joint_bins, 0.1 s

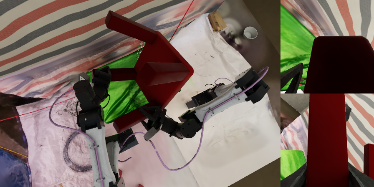R joints 99 92 53 47 60 -64, 81 123 753, 78 62 7, 29 -46 84, 45. L joints -10 59 53 -32 22 -64, 299 191 697, 66 -51 -56, 33 -47 82, 89. Camera 51 138 1387, 15 -8 -99, -44 -90 0

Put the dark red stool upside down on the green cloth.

128 128 128 129 128 128 0 128 128 128 128 128 128 255
